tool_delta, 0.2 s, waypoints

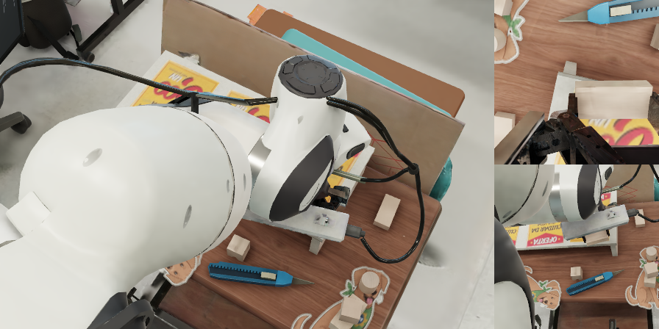R 78 840 411, 3 100 1, -96 2 28, 60. Camera 962, 0 86 51, 100 0 0

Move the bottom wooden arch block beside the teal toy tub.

R482458499497502497460
